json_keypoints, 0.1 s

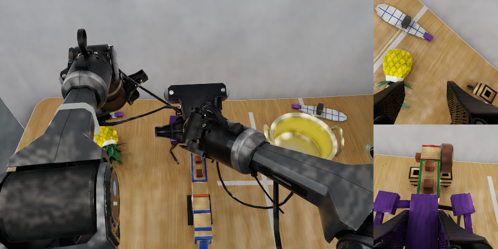R 334 26 143, 64 4 -77, 6 -100 1, 31. L 377 201 161, 41 5 -91, 59 -78 22, 49. Camera -51 43 661, 60 0 -80, 0 -100 0
{"right": {"points": [257.4, 21.4, 234.5, 332.8, 51.3, 142.4, 336.0, 0.0, 142.7]}, "left": {"points": [327.2, 195.0, 270.3, 396.9, 174.1, 168.8, 356.2, 228.2, 153.4]}}

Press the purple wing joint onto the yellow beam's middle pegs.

{"right": {"points": [257.7, 20.0, 233.4, 333.4, 42.3, 141.1, 335.4, 4.4, 141.4]}, "left": {"points": [327.3, 194.9, 270.3, 397.3, 173.6, 168.8, 356.0, 228.5, 153.3]}}
